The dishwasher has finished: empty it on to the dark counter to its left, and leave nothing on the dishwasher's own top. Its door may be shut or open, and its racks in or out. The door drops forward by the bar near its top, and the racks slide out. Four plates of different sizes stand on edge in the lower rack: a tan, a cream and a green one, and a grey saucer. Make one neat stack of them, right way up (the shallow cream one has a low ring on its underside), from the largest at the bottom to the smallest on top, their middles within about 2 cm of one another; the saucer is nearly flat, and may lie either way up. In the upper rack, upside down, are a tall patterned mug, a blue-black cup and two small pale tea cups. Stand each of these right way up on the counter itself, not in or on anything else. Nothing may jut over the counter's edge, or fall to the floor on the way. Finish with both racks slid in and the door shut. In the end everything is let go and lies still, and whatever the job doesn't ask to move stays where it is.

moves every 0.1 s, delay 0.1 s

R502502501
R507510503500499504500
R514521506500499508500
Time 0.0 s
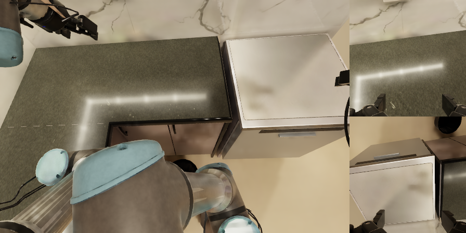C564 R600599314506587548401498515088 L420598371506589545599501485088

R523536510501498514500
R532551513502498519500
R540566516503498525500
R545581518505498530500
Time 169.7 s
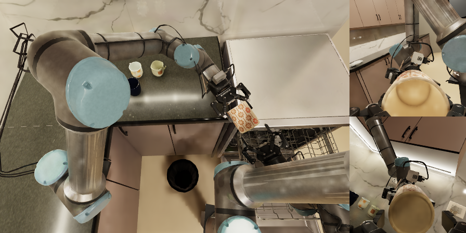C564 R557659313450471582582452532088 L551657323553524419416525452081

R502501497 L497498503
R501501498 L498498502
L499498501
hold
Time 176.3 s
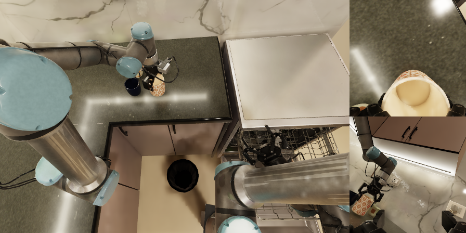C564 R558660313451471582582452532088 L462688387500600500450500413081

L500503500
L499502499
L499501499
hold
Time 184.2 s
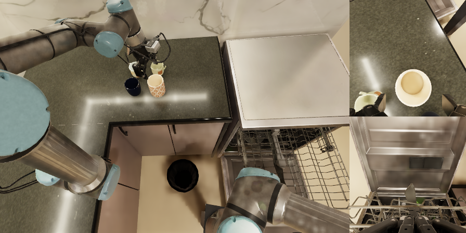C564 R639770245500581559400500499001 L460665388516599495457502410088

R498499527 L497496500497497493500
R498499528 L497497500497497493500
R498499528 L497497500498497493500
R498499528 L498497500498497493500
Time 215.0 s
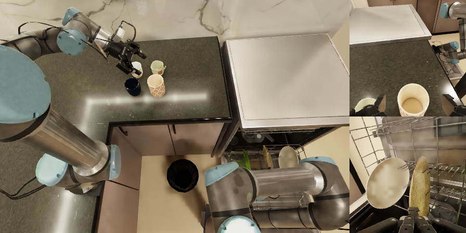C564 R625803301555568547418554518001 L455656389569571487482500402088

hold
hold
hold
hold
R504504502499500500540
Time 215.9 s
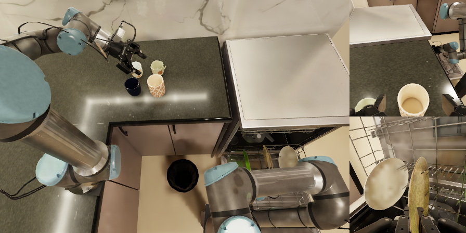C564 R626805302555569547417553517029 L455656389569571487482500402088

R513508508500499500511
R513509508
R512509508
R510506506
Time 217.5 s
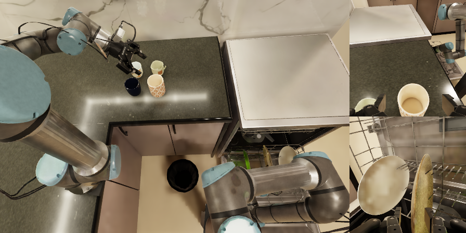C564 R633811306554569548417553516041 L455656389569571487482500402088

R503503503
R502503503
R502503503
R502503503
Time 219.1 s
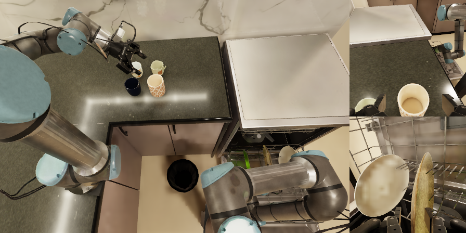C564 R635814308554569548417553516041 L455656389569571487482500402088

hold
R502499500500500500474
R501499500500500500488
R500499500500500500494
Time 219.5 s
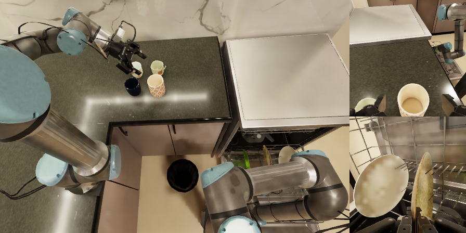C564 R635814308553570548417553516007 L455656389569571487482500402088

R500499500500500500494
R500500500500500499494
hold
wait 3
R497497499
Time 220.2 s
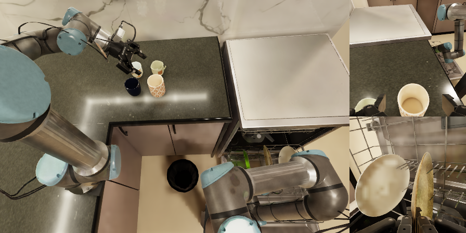C564 R635813308554569548417553516007 L455656389569571487482500402088

R497492499
R496486499
R496480500
R496477500
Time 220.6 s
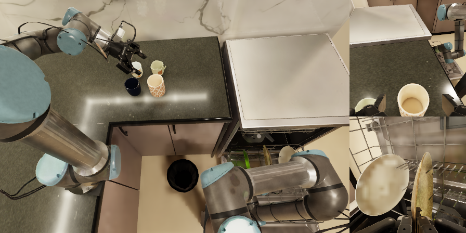C564 R634812308554569547417553516007 L455656389569571487482500402088

R496475500
R495476501
R495476501
R495476501
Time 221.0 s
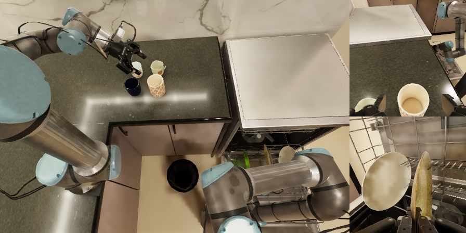C564 R633806308554569547417554516007 L455656389569571487482500402088

R495476500
R495475500
R495475500
R495474500
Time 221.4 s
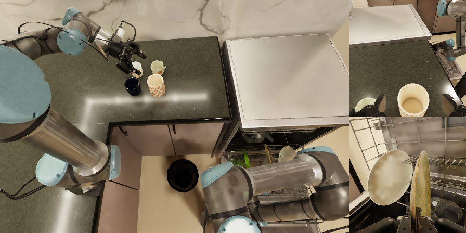C564 R632801307554569547417554516008 L455656389569571487482500402088

R496479500
R498485500
R500490501
R500494501
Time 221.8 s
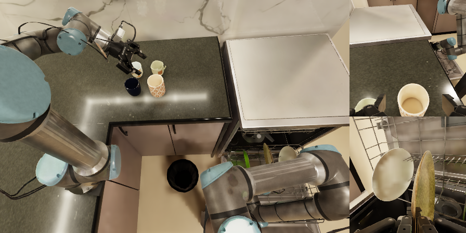C564 R630796307554570547417553516007 L455656389569571487482500402088

R501496501
R501497500
R501498500
hold
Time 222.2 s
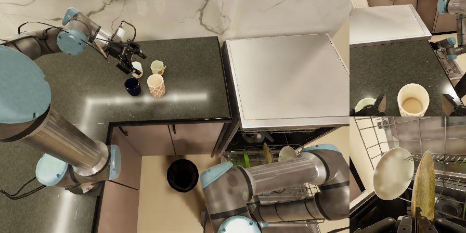C564 R630796308554570547417553516007 L455656389569571487482500402088

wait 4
R502499499501501502494
R509493498504504505494
R519484495507508510494
R530473492512513516494
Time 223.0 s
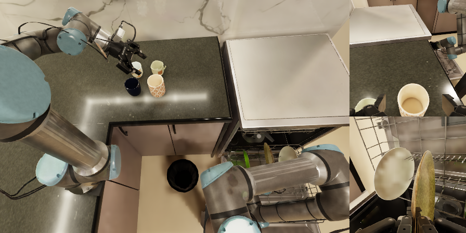C564 R631795307553570548416552518007 L455656389569571487482500402088

R540459486516518522494
R546445480521523528494
R550431473526528534494
R549416465530533539494
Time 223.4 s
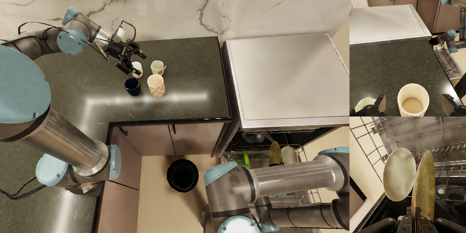C564 R642784304547572550413530539007 L455656389569571487482500402088

R545403458534537543494
R537391453537541546494
R528382449540543547494
R517407460531534537494
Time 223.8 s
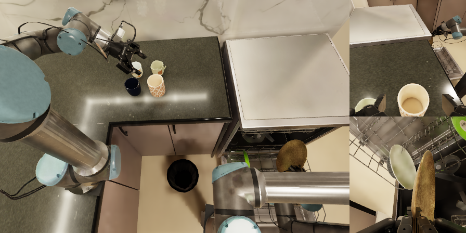C564 R653760293539571558427485567007 L455656389569571487482500402088

R509404460532535537494
R501400460534536538494
R495392459537538540494
R489387459540540542494
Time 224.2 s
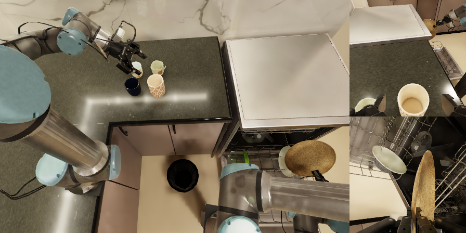C564 R655739284536566566455451575007 L455656389569571487482500402088

R484389462540539541494
R481397467539537538494
R480409472536534534494
R481423478532529529494
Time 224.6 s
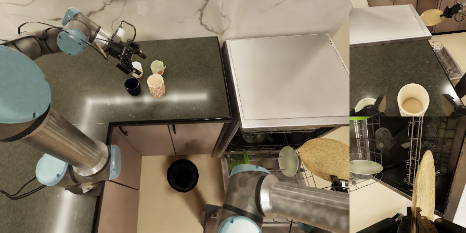C564 R652713275539555574500420560007 L455656389569571487482500402088

R484439483527523524494
R488456489520517517494
R492472493513511511494
R496484496507506506494
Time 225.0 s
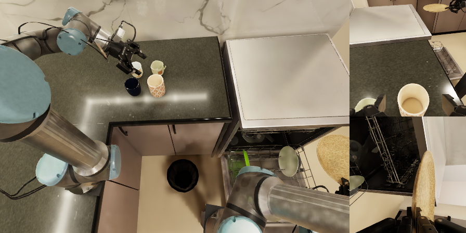C564 R647696270545545577529411534007 L455656389569571487482500402088

R498492498504503503494
R499497499
hold
hold
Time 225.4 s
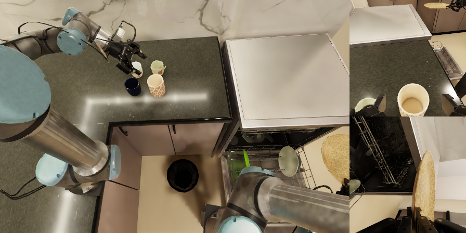C564 R647694270546543577532410531007 L455656389569571487482500402088

hold
R499500504500499500494
R495500515500496500494
R490499532499491500494
R482499553499485499494
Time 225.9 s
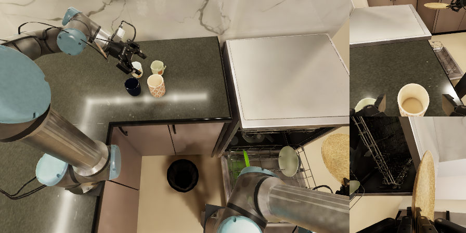C564 R646694272545543578532410531006 L455656389569571487482500402088

R472498574499479498494
R460497593498473498494
R446496609498468497494
R430495621498463497494
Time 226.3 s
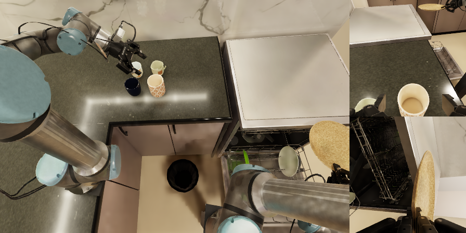C564 R641693287533543584526410536006 L455656389569571487482500402088

R441496596499471497494
R428496600499468497494
R413495603499466497494
R428496581499472497494
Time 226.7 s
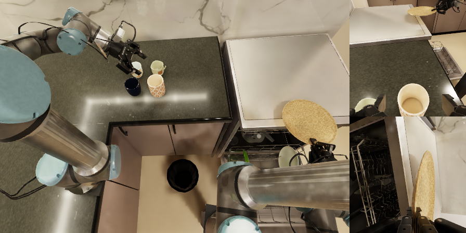C564 R624692316507544590512410543006 L455656389569571487482500402088

R410495587499468497494
R394493589500465497494
R412495570500472497494
R395493572500469497494
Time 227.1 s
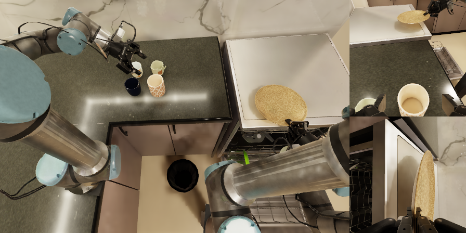C564 R606691335487544589500410544006 L455656389569571487482500402088

R382493569500467497494
R404494553500473497494
R390493551500471497494
R384493545501470497494
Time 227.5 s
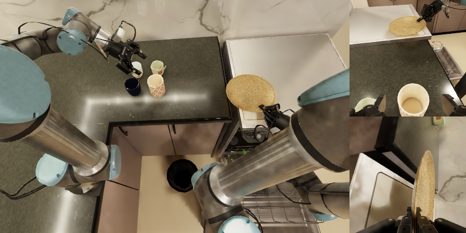C564 R578689354464544582486411542007 L455656389569571487482500402088

R375492540501468497494
R400494529501475498494
R404494523501476498494
R413494517501479498494
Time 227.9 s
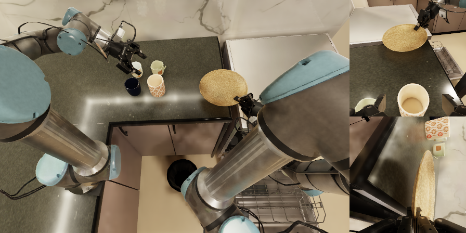C564 R554688363448545573476411538007 L455656389569571487482500402088

R422495513501481498494
R437496509501485498494
R458497505501490499494
R475498503500494499494
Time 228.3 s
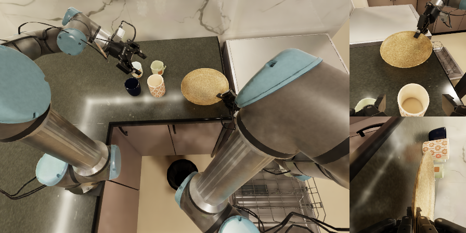C564 R534686367437545564469411533007 L455656389569571487482500402088

R487499501500497499494
R493499501
R497500501
hold
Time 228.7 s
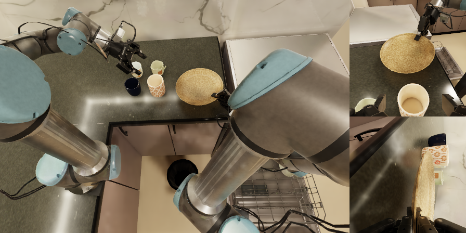C564 R531686367436545562468411532007 L455656389569571487482500402088

hold
hold
hold
hold
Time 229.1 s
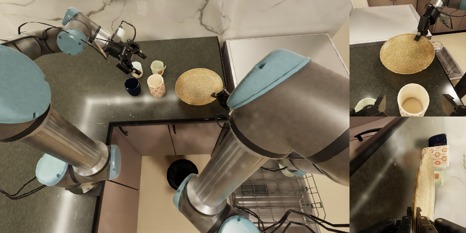C564 R531686367436546562467411532007 L455656389569571487482500402088

hold
R500504500
R500507500
R501510500499500499494
R500510499
R500510499
R500510500
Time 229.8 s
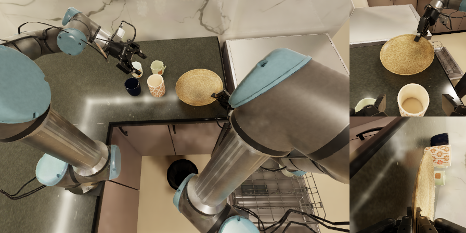C564 R531688367436546562467411532007 L455656389569571487482500402088

R500510500
R500510500
R500509500
R500509500
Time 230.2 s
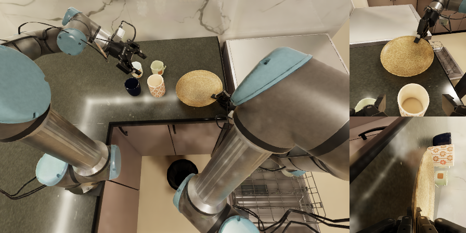C564 R531690367437547562466412532007 L455656389569571487482500402088

R500508500
R500507499
R500507499
R500506499
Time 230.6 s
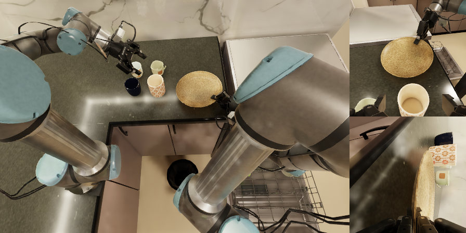C564 R531692367437547562466412532007 L455656389569571487482500402088

R500506499
R500505500
R500505500
R500505500
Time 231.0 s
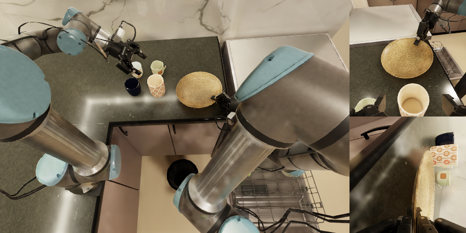C564 R531693367437547562466412532007 L455656389569571487482500402088

R500505500
R500505500
R500505499499500499494
R500505499
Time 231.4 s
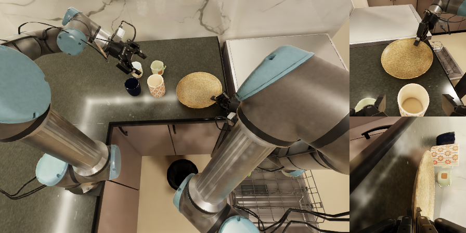C564 R531694367437547562466412532007 L455656389569571487482500402088

R500505499
R499504500
R499503500
R499503500
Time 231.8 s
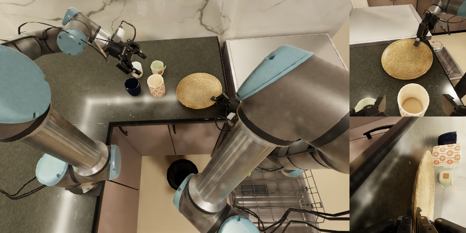C564 R531695367437548561465412533007 L455656389569571487482500402088

R499502500
hold
R500501499500500501514
R500501499500500501513
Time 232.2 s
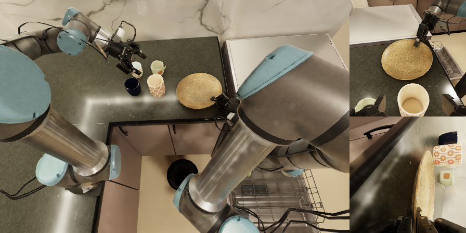C564 R531695367437548561465412533007 L455656389569571487482500402088

R500500499500500501513
R500500500500500500513
hold
hold
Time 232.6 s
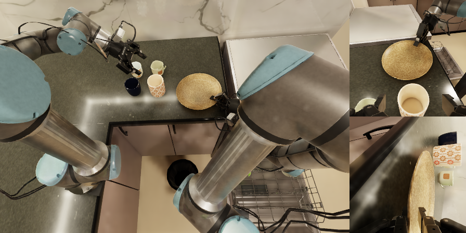C564 R531695367437547561466412533020 L455656389569571487482500402088

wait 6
R503501497
R506502494
R510502491
R513502488
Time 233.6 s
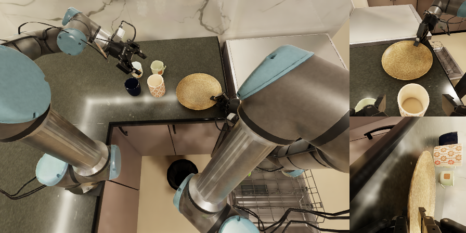C564 R531695367437548561465412533020 L455656389569571487482500402088

R514502487
R514501487
R514501487
R511501490
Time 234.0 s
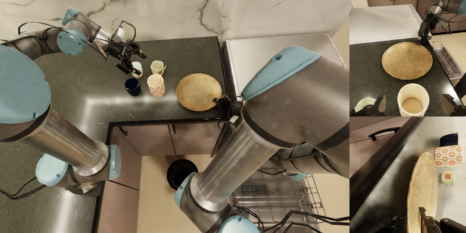C564 R535696364437548561465412533020 L455656389569571487482500402088

R511501491
R510500492
R509500492
R509499492
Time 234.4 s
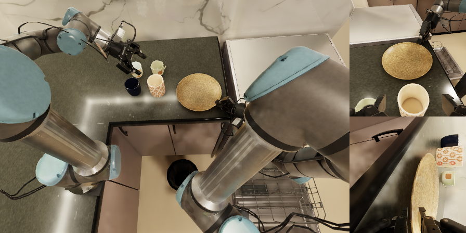C564 R537696362437548561465412533020 L455656389569571487482500402088

R508499492
R510496491
R511492490
R513488489
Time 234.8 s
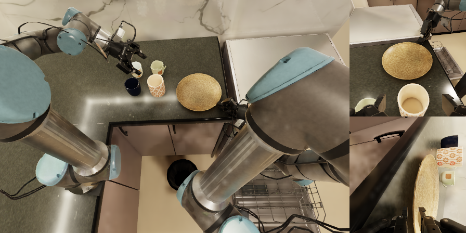C564 R539695359437548561465412533020 L455656389569571487482500402088

R511489491
R508492493
R505495495
R503497497
